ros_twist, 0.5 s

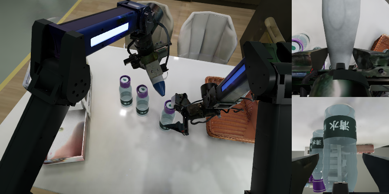R 360 -102 84, 8 85 -53, -100 10 0, 78. L 502 -31 226, 27 -23 -93, 27 -91 31, 54. Camera -2 -8 693, 60 -1 -80, 2 -100 3

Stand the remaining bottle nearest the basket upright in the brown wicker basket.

right_twist: {linear: {x: 0.008, y: -0.011, z: 0.006}, angular: {x: 0.01, y: -0.01, z: -1.02}}
right_gripper: {position: 0.078}
left_twist: {linear: {x: 0.000, y: 0.000, z: 0.000}, angular: {x: 0.00, y: 0.00, z: 0.00}}
left_gripper: {position: 0.014}
